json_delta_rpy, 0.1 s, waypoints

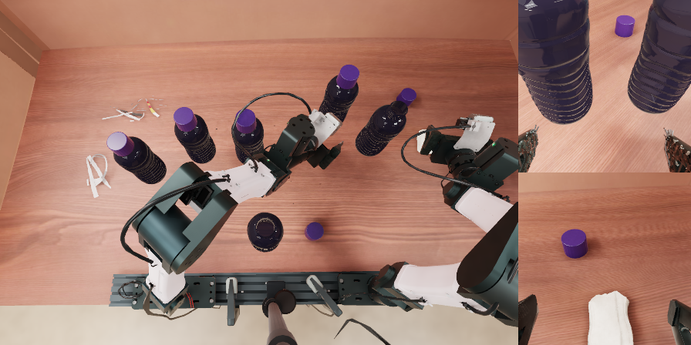R 370 -443 122, 88 -18 -45, -19 -98 2, 91. L 382 -139 107, 55 -70 -46, -78 -62 1, 91. Camera 58 28 787, 31 1 -95, -2 -100 -2

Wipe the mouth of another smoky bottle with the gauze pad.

{"right": {"position": {"x": -0.1, "y": -5.0, "z": -45.0}, "rotation": {"roll": 2.0, "pitch": 3.8, "yaw": 0.8}}, "left": {"position": {"x": -14.3, "y": -19.8, "z": 28.0}, "rotation": {"roll": -3.5, "pitch": -2.8, "yaw": -6.0}}}
